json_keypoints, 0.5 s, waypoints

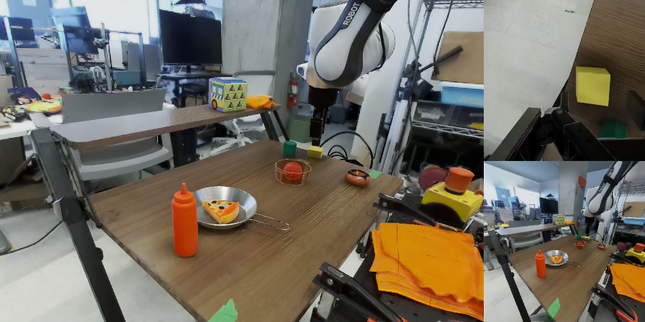R 602 -304 67, 9 -31 -95, -31 89 -32, 61. Camera 262 423 293, 61 -70 -38, -74 -67 6
{"arm": {"points": [591.4, -266.5, 180.4, 615.1, -340.1, 80.0, 589.6, -267.5, 53.8]}}

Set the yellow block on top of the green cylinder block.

{"arm": {"points": [600.1, -281.3, 135.1, 618.8, -335.7, 27.8, 605.8, -298.8, 14.7]}}
